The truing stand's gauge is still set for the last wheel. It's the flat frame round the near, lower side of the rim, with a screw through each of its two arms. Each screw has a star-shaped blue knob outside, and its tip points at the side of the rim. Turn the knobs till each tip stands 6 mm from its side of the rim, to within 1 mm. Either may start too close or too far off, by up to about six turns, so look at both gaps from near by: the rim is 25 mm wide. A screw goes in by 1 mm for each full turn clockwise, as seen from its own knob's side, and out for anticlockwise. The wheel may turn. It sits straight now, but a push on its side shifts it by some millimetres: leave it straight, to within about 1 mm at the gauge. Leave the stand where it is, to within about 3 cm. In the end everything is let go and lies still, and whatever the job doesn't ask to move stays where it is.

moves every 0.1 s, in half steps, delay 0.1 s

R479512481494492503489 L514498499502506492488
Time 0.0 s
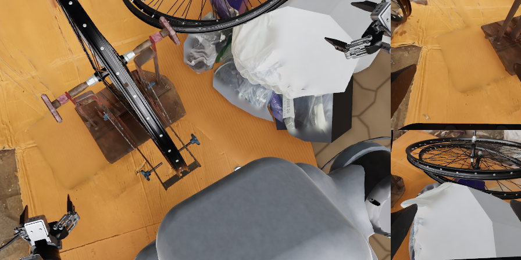C580 R579762358437558551561498579101e633724231 L416804259480561577597501524102e472718132

R457522463486486508489 L527496497503512483488
R454526459485486510491 L525496494502512485491
R457528459486486508485 L525498494502510485486
R452530456485484510487e517484515 L531498495504512481488
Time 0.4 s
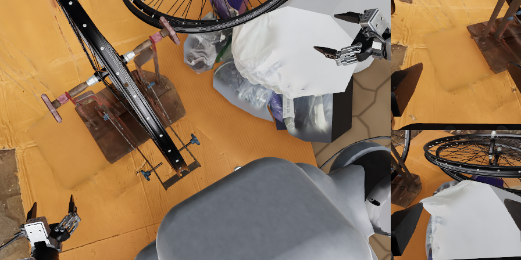C580 R572766352430559540554507584090e635723232 L421802259492561579598491517089e469717132

R454526459485484510491e518484517 L528500496503512483492
R458530457486486508486 L526500495502512485486
R454530457485486510488 L532498498501512482488
R453526458485484510491 L527500497503510483491
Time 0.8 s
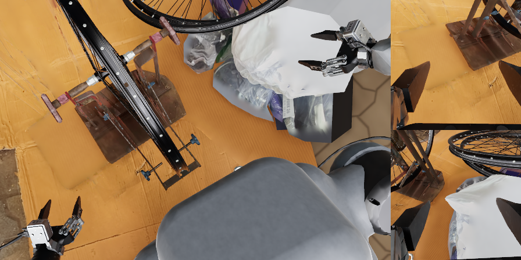C580 R562771343422557526544519588073e637721235 L427802259507559581597478508073e465715131

R453526461486484508486e513494529 L528498500503512483486
R450528459486484508488e512494530 L533500499501512482488
R453528458486486508491 L532500500502512485492
R453528458485486510491 L535502500503512483492
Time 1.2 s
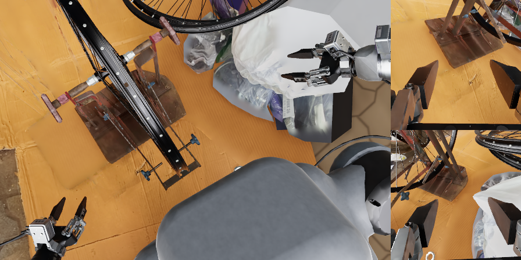C580 R552777334417554512532530590058e639721241 L434801259521555581594466499057e460715132

R451528457485484510493 L534500501504512481493
R453528458487484511495 L532500500503512483495
R453528458487486511500e506504538 L534502501503512483500
R451530457485486510500e505504542 L537502503503512483500
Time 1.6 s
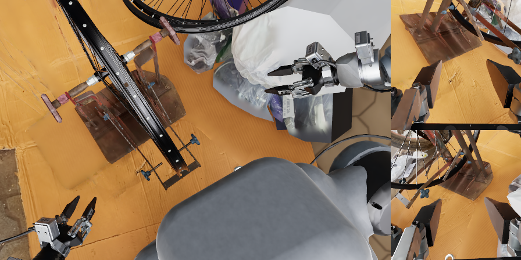C580 R542782326413548497520541589051e639724247 L441800259535549580588454490050e455716134

R454530457486484508500 L536502502503512483500
R451530457486484508500 L536502502503512483500
R450530459486484508500 L536502502501512482500
R453530458486486508500 L537502503501512482500
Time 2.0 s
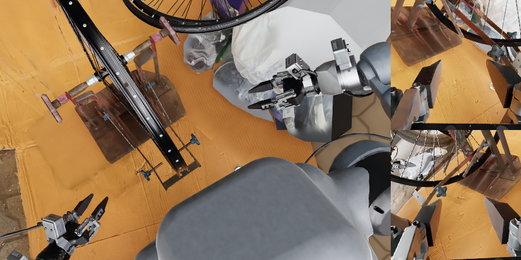C580 R532788317411542483507551586050e638726255 L448800259548542577581444481050e451719137

R453530458486486508500e485522545 L538502506503512483500
R449532456485484510500e482524547 L539502504504512481500
R456532460486486508500 L536502505503510483500
R472520477493492505500 L521504503501506491500
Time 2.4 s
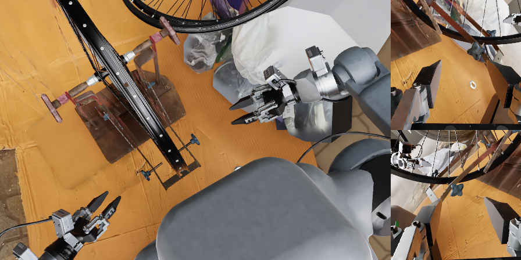C580 R523794308411534469495560580050e634731262 L456799260559534573571435473050e447723141

R476516481494494503500 L520502502501506491500
R474514480493492505500e489508531 L520502502502506489500
R475516479493492505500e491506534 L519502504502504492500
R484516484496494502500 L515502502501504494500
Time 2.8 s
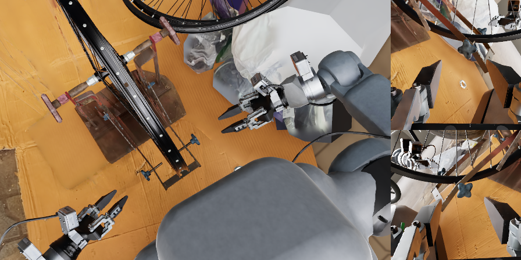C580 R517797303412528462488564576050e630735267 L461800261565529571565431469050e446726144

R487512487496496502500 L513500501501504494500
R487508490 L511502502
R490508494497498501500e499498522 L509502501499502497500
R491506492497496501500e501494526 L509500501500502496500
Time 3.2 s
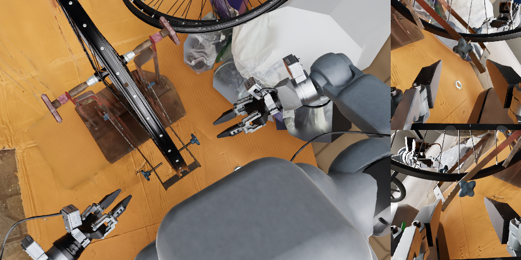C580 R514799301412526460486565574050e629737270 L463800261567526570562429467050e446727145

R494508494 L506500501
R492506493498498503500 L506502501499502497500
R492504493 L508500502500504496500
R493504496497498501500e501494519 L506500501
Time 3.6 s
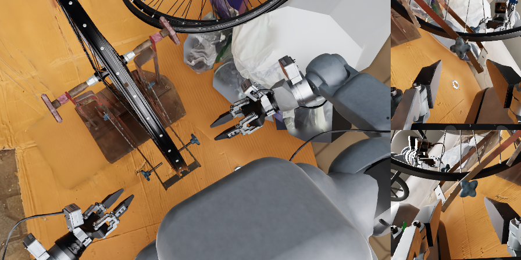C580 R513800299413525458483566573050e628736273 L464800262568525569560428466050e445728146

Re505492519
Le492494498
Le492494498
hold
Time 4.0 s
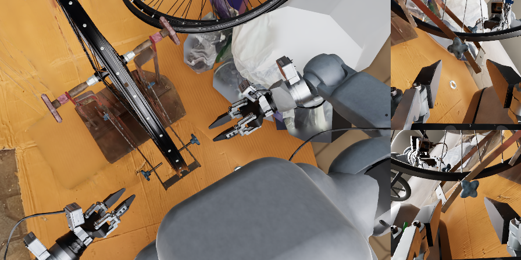C580 R512800299413524457482567572050e628736275 L465799262569524568559427465050e445729147

hold
hold
R493508500497500501500 L505508512493500489500
R483514502493500500500 L513514521484500476500
R478516499491498499500 L517514526481500473500
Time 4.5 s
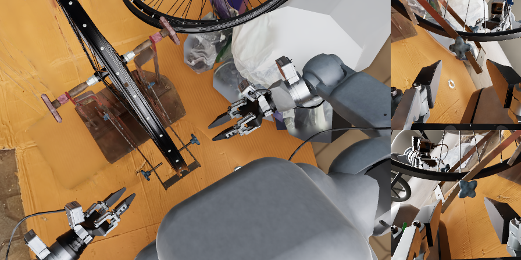C580 R511801299413524456482568572050e627737275 L465801263570523567555423469050e444730148

R479516500491498499500e481512524 L516512524481500473500
R479512497493498500500e486508524 L517510522482502471500
R482512494493498500500 L517508522481502470500e470514536
R481506493493498500500 L517506519479500472500e465506533
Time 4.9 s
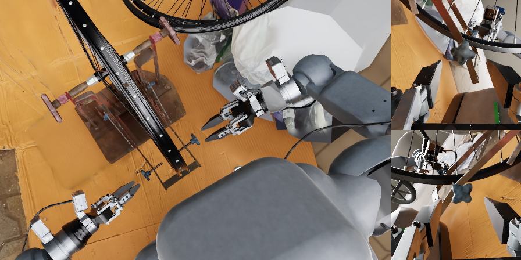C580 R506804299414520454481572567050e623740279 L469802269575515564534408482050e442736156

R482504492491498499500 L515510511482502475500
R490502494 L510506506489502484500
R491502495496500500500e497496517 L508502507490500485500e473498519
R491502495496500500500e498496520 L508500507489500484500e466492519
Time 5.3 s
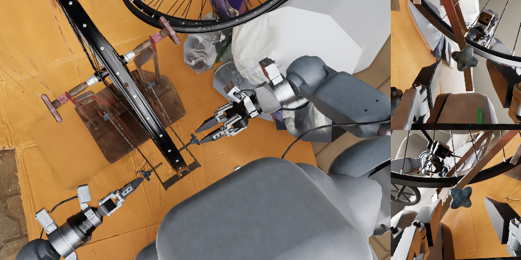C580 R504804297414519453481574564050e621742280 L471803271577511562522403491050e438737160

R492504493496498500500 L512506503488504486500
R494502494 L510504503491502488500
R491500495495498501500 L506500506490500482500
R492498493493498500500 L508500507485500478500e470496524
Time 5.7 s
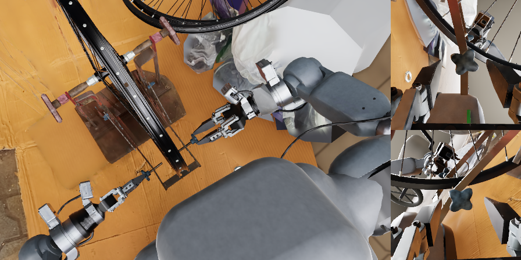C580 R502805296414517452480576562050e620742282 L472803272579508561511401498050e434737163

R493500496494500499500e497496517 L506500506490500482500e463490524
R497500498e503494515 L505506496494504494500
L502504497
hold
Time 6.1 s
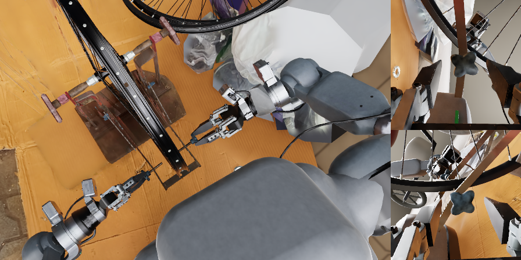C580 R501805296414516451480578559050e619742284 L473803273580504560502400504050e430737167

hold
hold
hold
R500500500498500499470 L501498498500500500468
R500500500497500498470 L501498498502500501468
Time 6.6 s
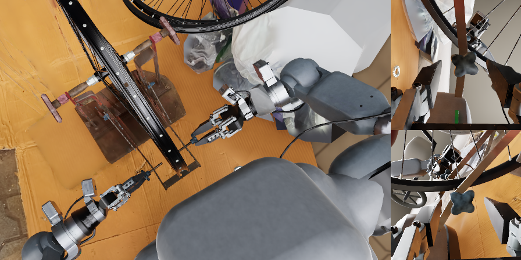C580 R501805296414516451480578559042e619741284 L473803273580504560502400504041e429736167

R500500500488502493479 L501498498536500530478
R500500500479502488493 L500498500572502556490e487490502
R500500500476504486493 L500498500581504564490e492496502
R500500500476504486493e506488517 L500498500581504564490
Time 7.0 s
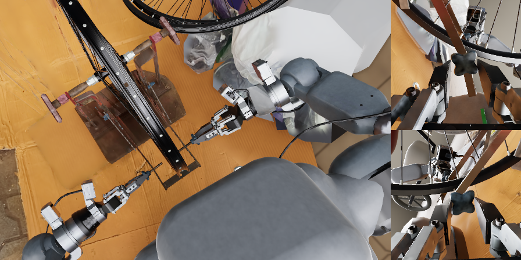C580 R501805296415516450486585551027e619741284 L474804273579505561528409471029e429736167

R500500500478504487490e507486523 L500498500581504564490
R501500498478502487490 L500498500581502564490
R501500498476502486504 L500498500581502564490
R500500500476502486500 L500500500581502564490
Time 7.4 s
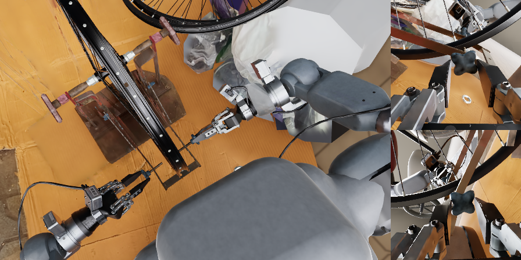C580 R501805296415516450496593536027e620739287 L474805272578506562560464428029e431737166

R500500500484502491519e506484525 L500500500548502537516
R500500500493502496519e508480530 L499498502513500510516
R502502497537492520515 L500500500467498474513e505502499
R499498495576486545505 L499498502431496443500e496498500
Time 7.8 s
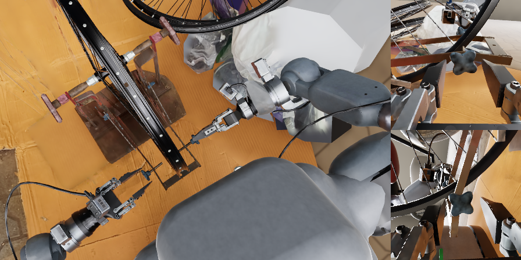C580 R501805296415516450499594533043e621737290 L474805272578506563563493423042e433738166

R499494497587486553500 L503498499420496435500
R498496499587486553500 L502502497419498436500
R499498497587486553500 L502500497421498437500
R499498497587486553500 L503498499421498437500
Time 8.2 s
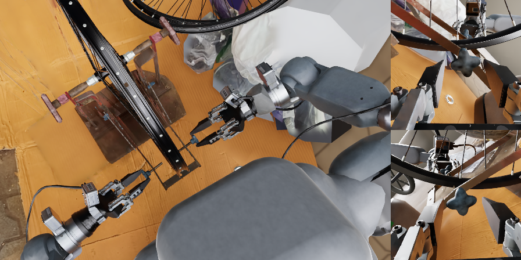C580 R501805296414516451464549579045e621738290 L474804272578505562545426449044e431737166

R500500500587488553500 L502500501419498436500
R499498502587488553500 L502500501419498436500
R500498500547494527475e491524460 L503502499457500466474
R498498499506500506475e491520464 L504502498493502496474e472486512
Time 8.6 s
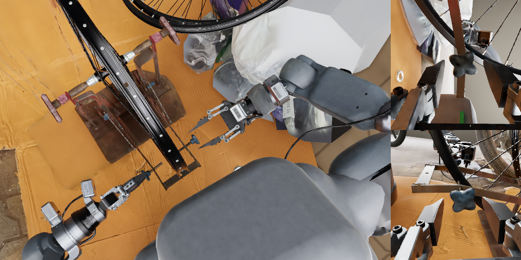C580 R502805295414514452450480584042e620740288 L473803273579504561505400500040e429736167

R496498500458508477481 L500502500536502530482e473486510
R500500500422512454493 L501500498570504555490
R500500500415512448493 L500498500579504563490
R500500500415512448493 L500498500579502563490
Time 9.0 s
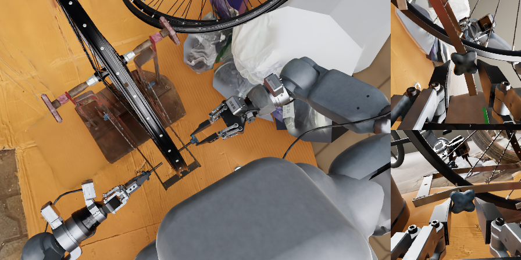C580 R502804295414514452455521587027e619741286 L474804272579505560530410469029e426734168

R500500500414512449490 L499498502579502563490
R500500500414512449490 L499498502580504561490
R500500500412514448504 L499498502580504561490
R500500500414514449500 L499498502579502563490
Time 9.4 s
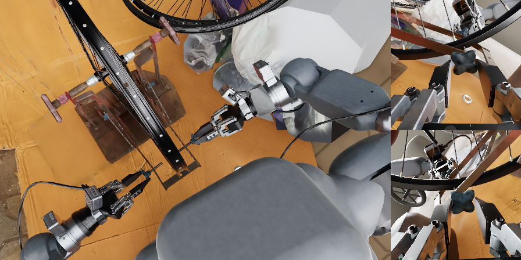C580 R501805296415515450483582554027e620739288 L474805272579506562559464428029e429736167

R500500500450508471519 L499498502548500537516
R500500500486502492519 L500498500514500508517e530516492
R498498499497500498515e503490518 L500500500502500501513e525514494
R499498497498500499505e503490518 L496500502
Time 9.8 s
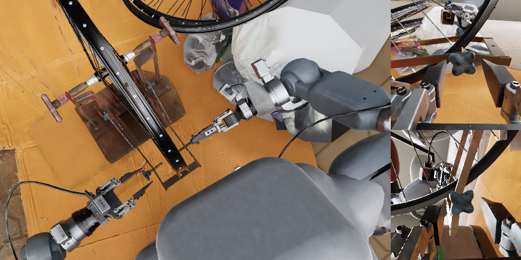C580 R501805296415516450501596527043e620739288 L474805272578506562562500422042e433738166

L496500502
R498498496
hold
hold
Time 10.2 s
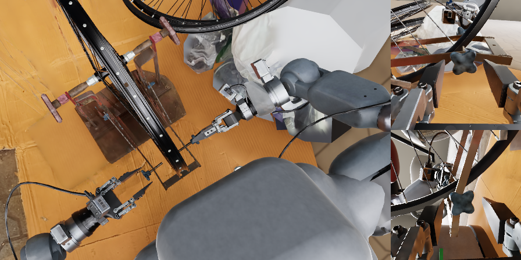C580 R501805296415516450502596527045e621738289 L474805272578506562563500422043e434739165

hold
hold
hold
hold
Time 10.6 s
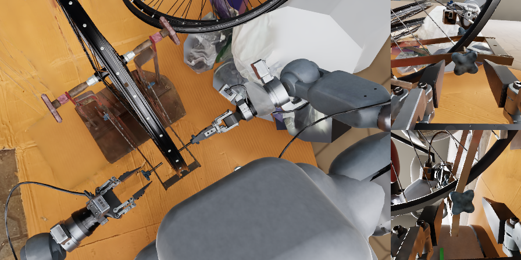C580 R501805296415516450502596527045e621738289 L474805272578506563563500422043e434739166

hold
R500500500538494522500 L501500498465498473500
R500500500576488545500 L501500498430496445500
R502498501588486552500 L502500497419498436500
R502500501588486552500 L503498499420498435500
R500498500587486553500 L503498499420498435500
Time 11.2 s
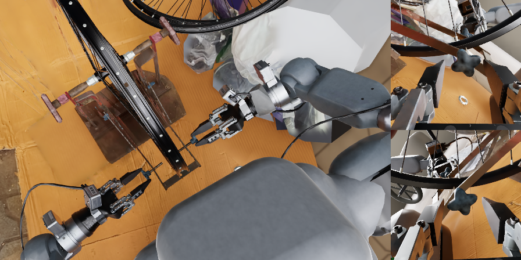C580 R501805296414516451471565571045e621738290 L474804273578506562553441439043e431737166

R501500498587486553500 L502500497421500437500
R500502500588488552500 L499502497419498436500
R499500502585488552500 L498502499419498436500
R498498499546494529475e489522463 L502502497456500465475
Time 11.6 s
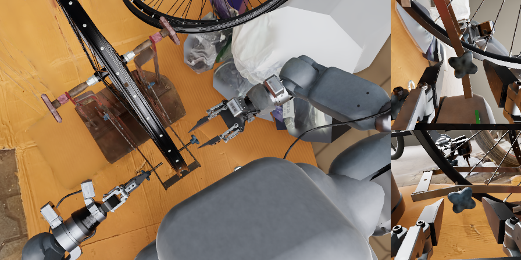C580 R502805295414514451450493586045e620740287 L474803273579504561512401490043e428735167

R499500502509500505475e490518469 L498500499493500496475e473484510
R502502501459508476482 L498502499536502530482e474484508
R501500503422512454493 L498498499569504557490
R502500501412514448493 L497496501581504564490
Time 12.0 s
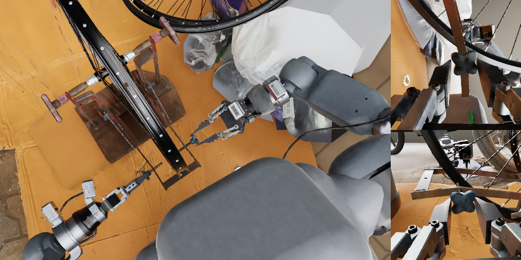C580 R501804295413514452452503588028e619742284 L474804273580505560519403483029e426734168

R502502501412514448493 L497496501582504562490
R502502501413512447490 L497496501580504561490
R502500501411512446490 L497496501580502561490
R502502501412512448504 L497496501581502564490
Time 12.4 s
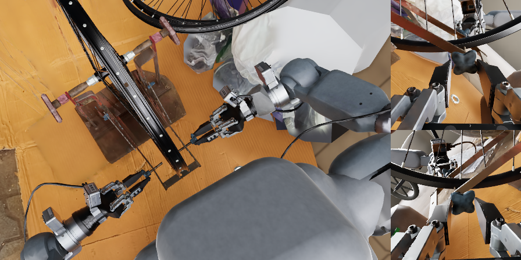C580 R501805295414515451475572565027e620740286 L474805272579506561555448435029e428735167

R502500501412514448500 L498496499581502564490
R500500500448508470519 L498496499546502536517
R500500500484502491519 L498496499516500509517e533518491
R500500500536494521515e504486525 L500498500467500474513e519512495
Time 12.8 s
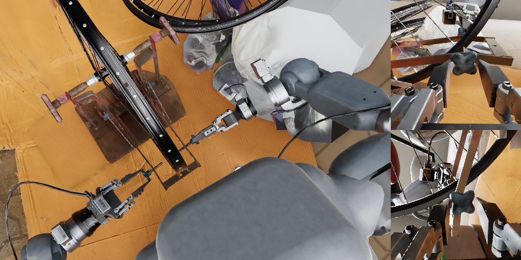C580 R501805296415516449503597525036e620740287 L474805272578506563563501422036e430737166

R500502500576488545505e503488523 L496500502428496444500
R505502496588484552500 L498500499421498437500
R501500498588486552500 L503500499419498436500
R500500500588488552500 L502502497419498436500
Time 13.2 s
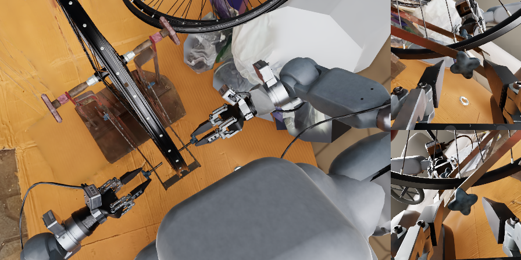C580 R501805296415516450472567569045e620739289 L474804273578506562553443438044e431737166

R500498500587488553500 L499500497419498436500
R499498497585486552500 L501502498419498436500
R500500500587486553500 L501502498419498436500
R499500502547494530475e490520469 L501502498455498466475
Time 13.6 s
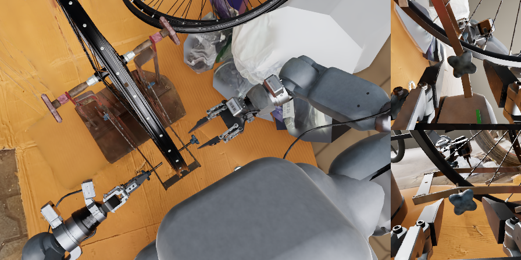C580 R502804295414514451450496587045e620740287 L474803273579504561514402489044e428735167

R499500502507502504475e493516473 L499502497493500496475e471482511
R502504501460508474482 L498500499537502528482e472486512
R501502503424512455493 L498496499570506555491
R502502501414512449493 L498496499579504563491
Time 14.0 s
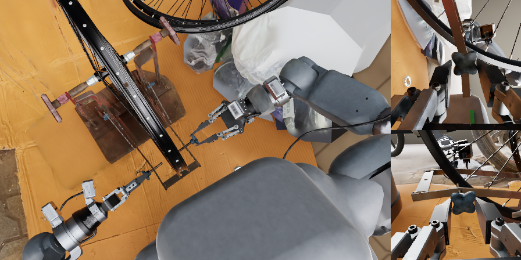C580 R501804295413514452452505588027e619742284 L474804273580505560520404482028e425734168

R502502501413512447493 L498496499580502561491
R502502501413512447504 L498496499580504561490
R502502501415512448500 L498496499580504561490
R502502501414514449500 L498496499579504563490
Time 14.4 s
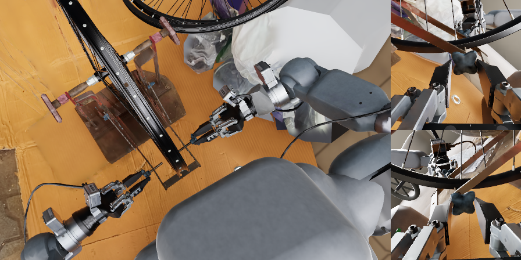C580 R501804295415515450476572564027e620740287 L474805272579506562556449434028e428735167

R503502499414514449500 L498496499579502563490
R503502499448508470519 L498496499547502535517e535518488
R501502498486502492520 L500496500514500508517e535518492
R500500500497500498515e504488521 L496500502502498501513
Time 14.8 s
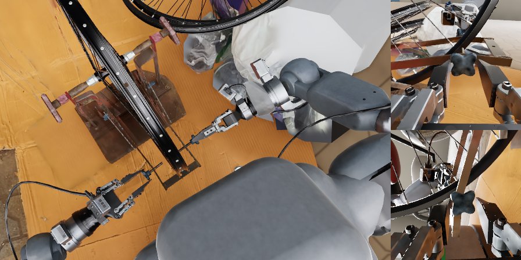C580 R501805296415515449503597525036e620740287 L474805272578505562563501422035e432738166

R501500498498500499505e506486522
R503504499
hold
hold
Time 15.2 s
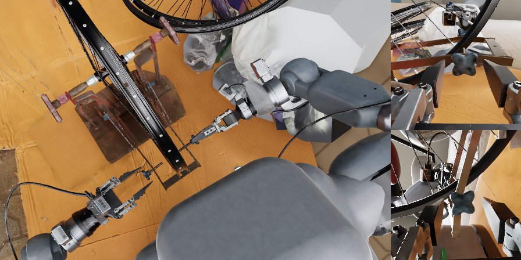C580 R501805296415515449503597525045e621738289 L474805272577505563563502422043e434739165

hold
hold
hold
hold
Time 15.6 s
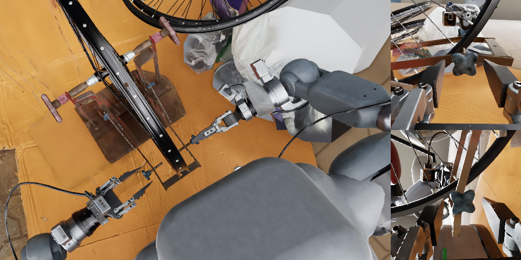C580 R501805296415515449503597524045e621738289 L474805273577505563563502422043e434739165

hold
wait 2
R500500500538494522500 L500500500465500473500
R500500500576488545500 L500500500430498445500
R501498498588486552500 L502502497419498436500
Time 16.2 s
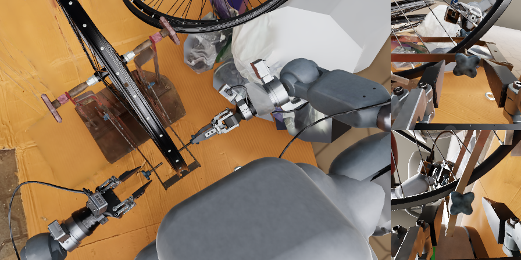C580 R501805296415516450491590543045e621738290 L473804273578506563562478425043e433738166

R501498498588486552500 L506502494419498436500
R498496499587486553500 L506500497419498436500
R498496496587486553500 L504498498419498436500
R499498497587488553500 L504500498421498437500
